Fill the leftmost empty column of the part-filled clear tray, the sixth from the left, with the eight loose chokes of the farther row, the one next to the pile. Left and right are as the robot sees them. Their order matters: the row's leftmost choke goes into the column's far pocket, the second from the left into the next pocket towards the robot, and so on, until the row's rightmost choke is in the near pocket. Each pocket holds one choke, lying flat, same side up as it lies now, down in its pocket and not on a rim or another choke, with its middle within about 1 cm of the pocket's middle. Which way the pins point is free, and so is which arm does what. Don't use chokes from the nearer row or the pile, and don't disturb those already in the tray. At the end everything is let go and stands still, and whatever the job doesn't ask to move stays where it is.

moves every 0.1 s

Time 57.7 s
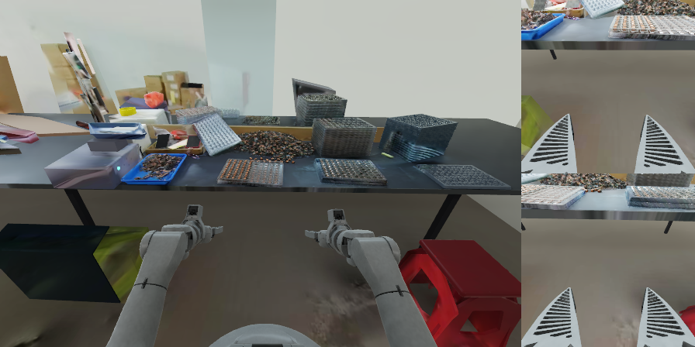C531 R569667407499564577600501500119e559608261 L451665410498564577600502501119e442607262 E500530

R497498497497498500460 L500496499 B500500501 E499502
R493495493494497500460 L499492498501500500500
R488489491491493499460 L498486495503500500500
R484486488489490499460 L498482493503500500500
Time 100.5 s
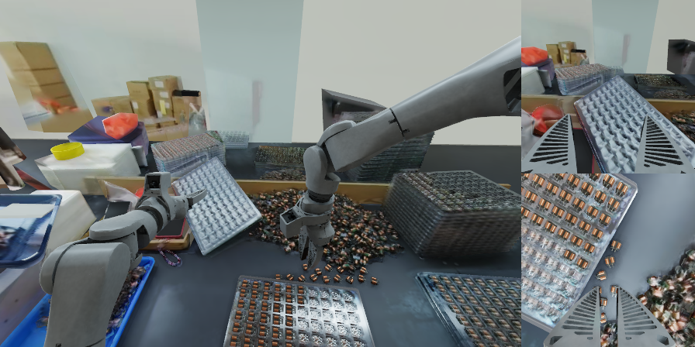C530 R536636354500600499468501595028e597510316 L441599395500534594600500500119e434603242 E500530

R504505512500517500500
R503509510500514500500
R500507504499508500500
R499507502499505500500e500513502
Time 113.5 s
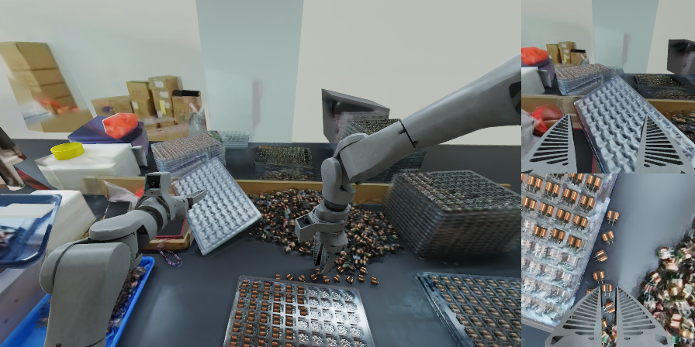C530 R547644355500600499479501598023e601511314 L441599395500534594600500500119e434603242 E500530

R501502499
R501503499
R501503499
R501503498
R500502498
R500502498
R501502498
R501502498
hold
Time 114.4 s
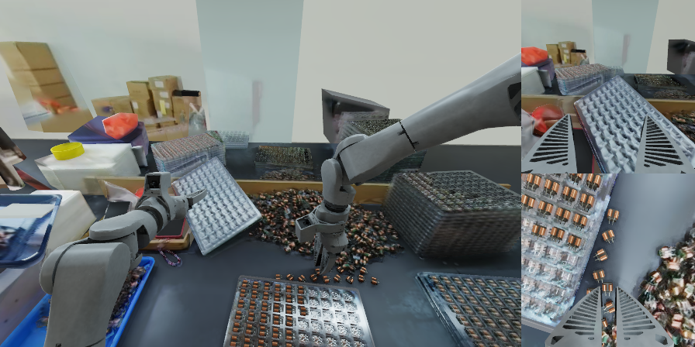C530 R547645355500600499479501598023e601511314 L441599395500534594600500500119e434603242 E500530

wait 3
R500501500
R500502500
R500503500
R500503501
R500503501
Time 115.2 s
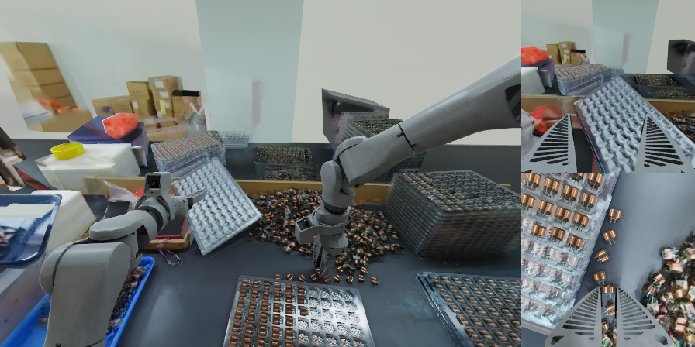C530 R547646354500600499479501598023e601512314 L441599395500534594600500500119e434603242 E500530

R500502501
R500502501
hold
R500501500
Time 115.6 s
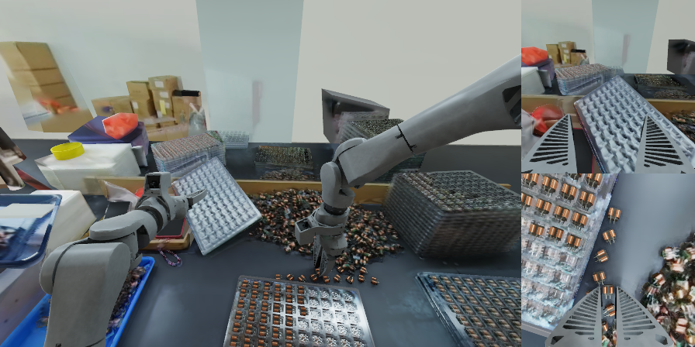C530 R547647355500600499479501598023e601512315 L441599395500534594600500500119e434603242 E500530

R500501500500500500492
R500500500500500500492
R500500501500500500495
hold
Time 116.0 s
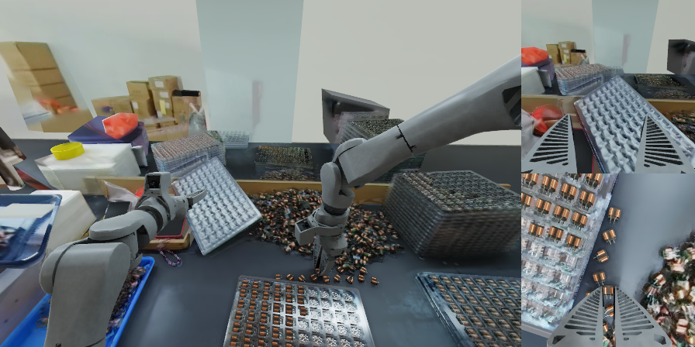C530 R547647355500600499479501598017e601512314 L441599395500534594600500500119e434603242 E500530

hold
hold
R500492500
R500485500
R499477499
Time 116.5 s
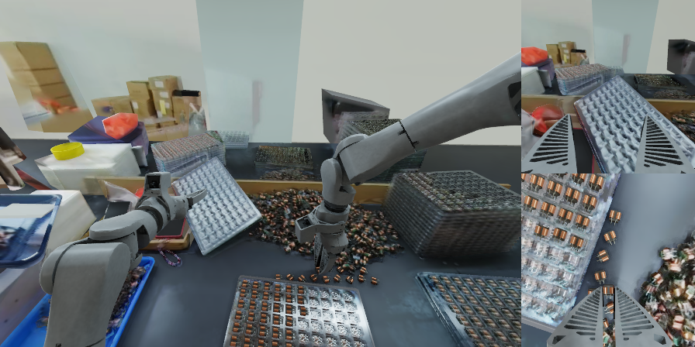C530 R547643354500600499479501598017e601510314 L441599395500534594600500500119e434603242 E500530

R498473496500501500500
R494475490500504501500
R490478484501506501500
R488486477501507500500
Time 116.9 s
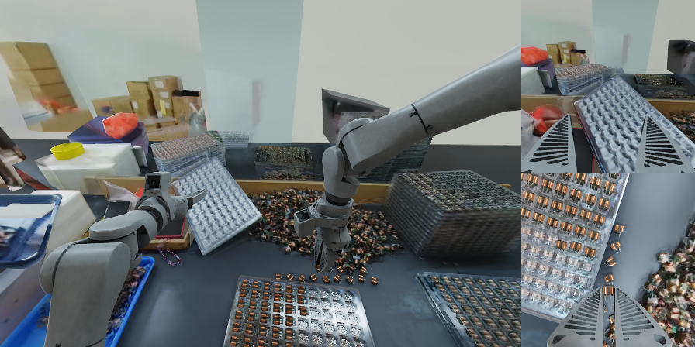C530 R544635348499600499484501599017e602506312 L441599395500534594600500500119e434603242 E500530

R486492472501508499500
R491497479500505499500e501509501
R493500476499505499500e502514502
R489502470499508500500
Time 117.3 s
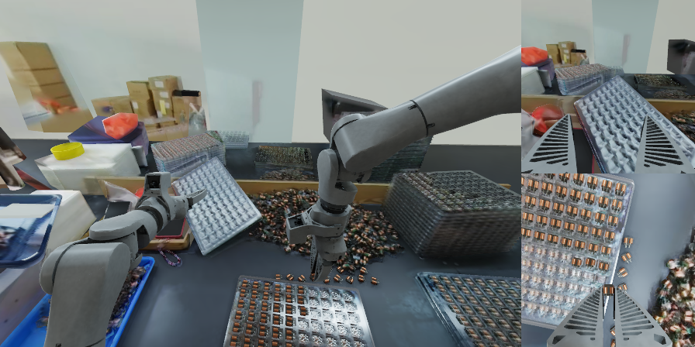C530 R538633339499600499494501600017e602508313 L441599395500534594600500500119e434603242 E500530

R490502470499507500500
R490502471500507500500
R487501468500508499500
R490502471499506499500e488495506
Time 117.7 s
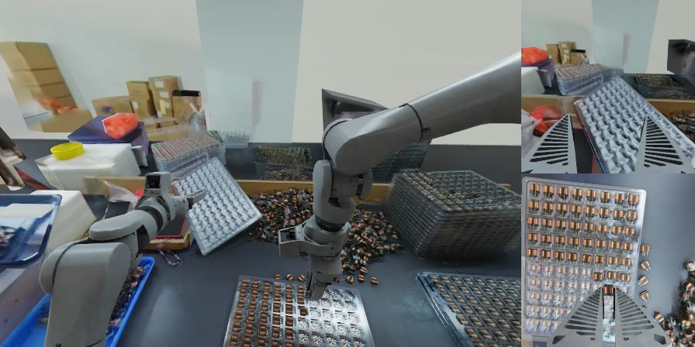C530 R533633326499600499505501600017e600513315 L441599395500534594600500500119e434603242 E500530

R492503476499505499500e488488505
R489499483501505500500
R491501485501504500500
R496501490
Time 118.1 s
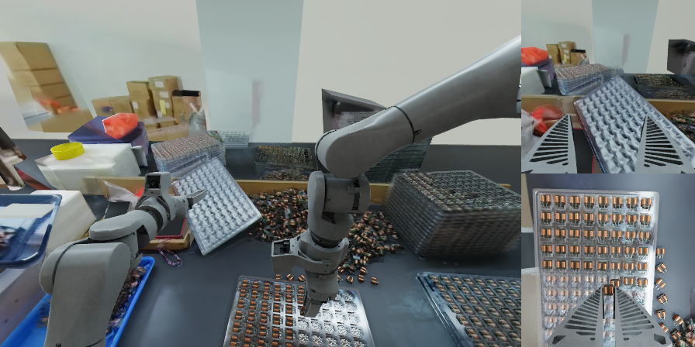C530 R529634319499600499512501599017e596510317 L441599395500534594600500500119e434603242 E500530

R497501492500501500500
R497502491500502500500e493493502
R497502492e493492502
R497502498
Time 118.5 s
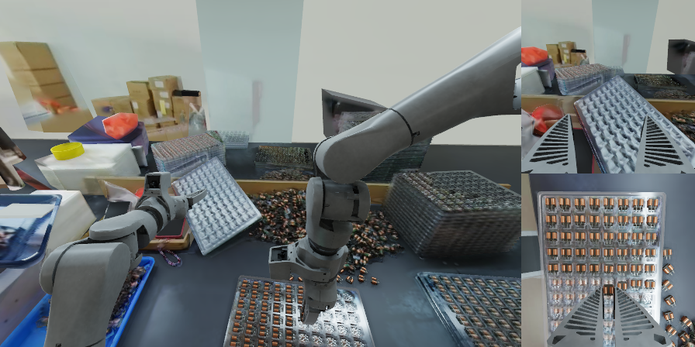C530 R528635316499600499514501599017e594509318 L441599395500534594600500500119e434603242 E500530

R500505499
R501506499
R501506500
R501505501
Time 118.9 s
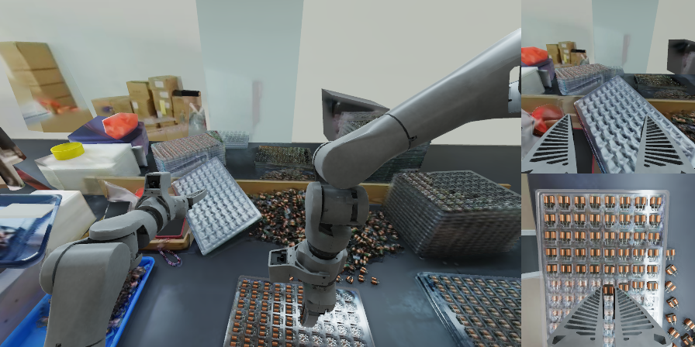C530 R528637315499600499514501599017e593510318 L441599395500534594600500500119e434603242 E500530

R501505501
R500504501
R500503500
R501501500
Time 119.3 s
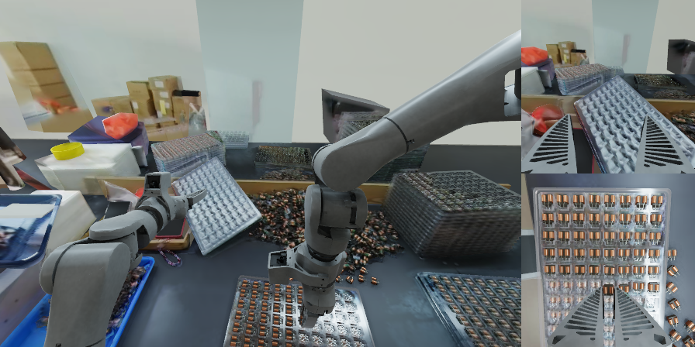C530 R528638316499600499514501599017e593511318 L441599395500534594600500500119e434603242 E500530

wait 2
R501501501
hold
R500502501
R500503501
R500504500
R500504500
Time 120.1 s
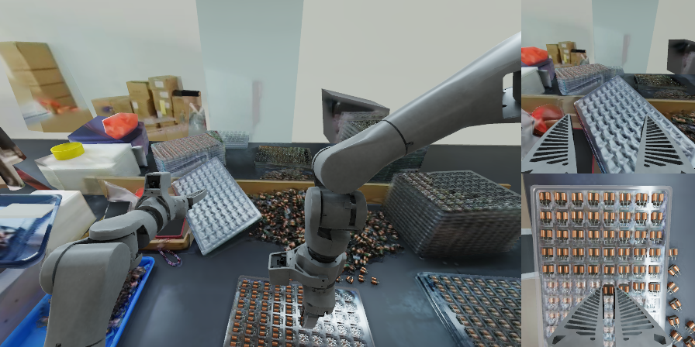C530 R528639316499600499514501599017e593511319 L441599395500534594600500500119e434603242 E500530

R500504500
R500503501
hold
hold
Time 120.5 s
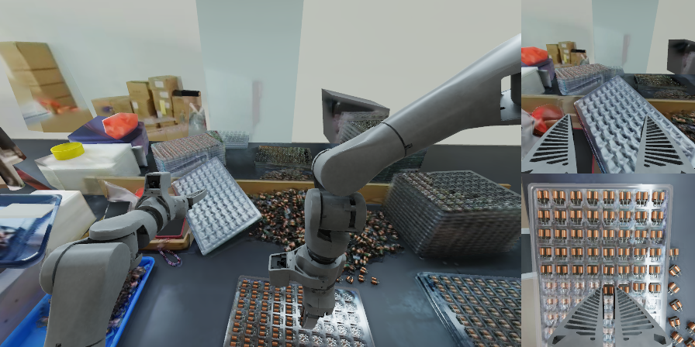C530 R528640316499600499514501599017e593512319 L441599395500534594600500500119e434603242 E500530

hold
hold
R499501500500501500508
R499500500500501500508
R500500499500500500505
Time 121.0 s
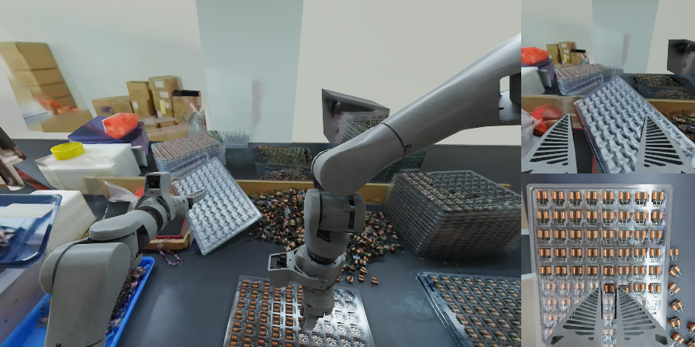C530 R528640316499600499514501599023e593512319 L441599395500534594600500500119e434603242 E500530

hold
hold
hold
R500495500
R500490500
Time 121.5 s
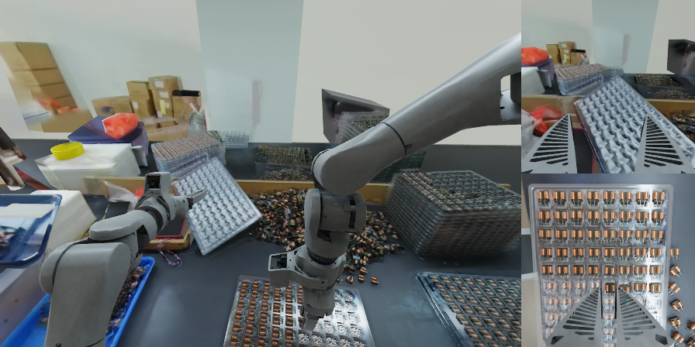C530 R528640316499600499514501599023e593511318 L441599395500534594600500500119e434603242 E500530

R504489507500504500507
R508490514500507500507
R514493523500511500505
R518495527500514500500
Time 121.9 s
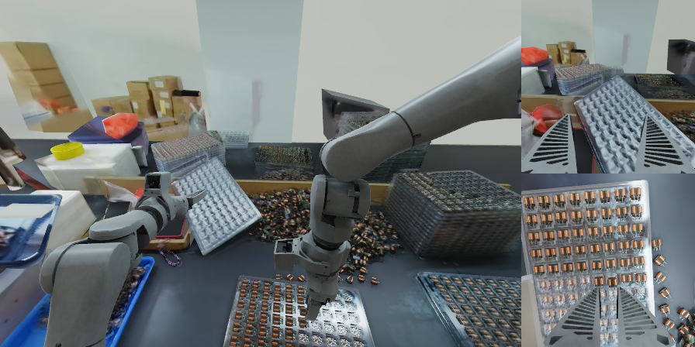C530 R532637322499600499525501597029e597510316 L441599395500534594600500500119e434603242 E500530

R519497530500516500500
R520498531500516500500
R513498520500510500500
R513498520500510500500
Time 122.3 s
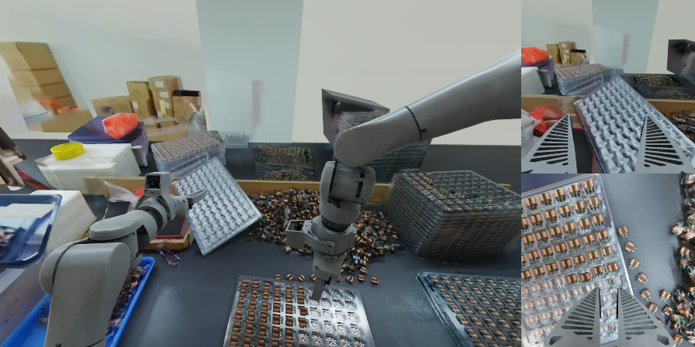C530 R538636332499600499543501590029e602510313 L441599395500534594600500500119e434603242 E500530

R518499525500514500500
R514499520500511500500
R513499520500511500500
R517499526500514500500
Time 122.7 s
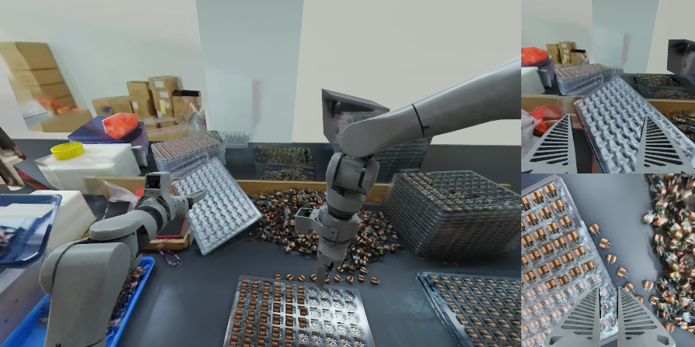C530 R544636341498600500558501582029e604511312 L441599395500534594600500500119e434603242 E500530

R514499520500510499500
R514499519500510500500
R517500523500513500500
R513500518499510500500
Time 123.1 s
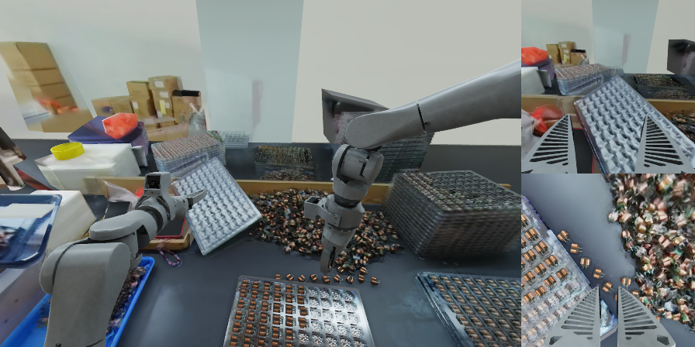C530 R550636350499600500570501571029e605511311 L441599395500534594600500500119e434603242 E500530

R511504515499508500500
R510507513500508500500
R509508511500508500500
R506508510500506500500
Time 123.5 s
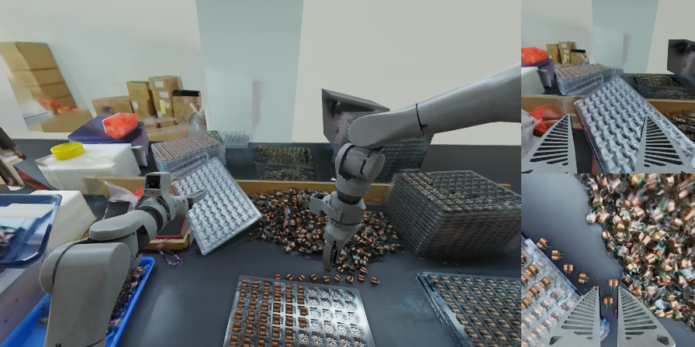C530 R554638356499600500577501564029e605513312 L441599395500534594600500500119e434603242 E500530

R505508508500504500500
R503508505499503500500
R501507502
R500507500
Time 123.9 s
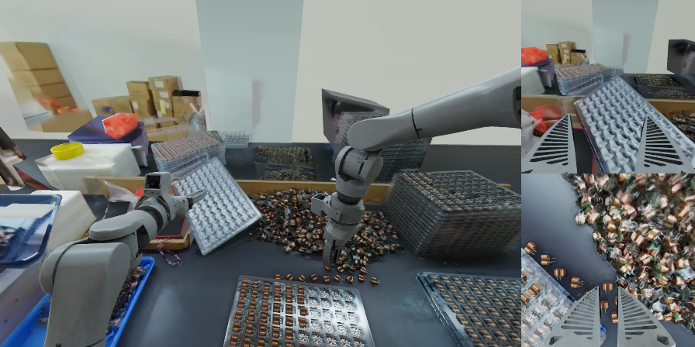C530 R556641358499600500579501561029e604515313 L441599395500534594600500500119e434603242 E500530

R499506500
R500506500
R500506500
R500506500
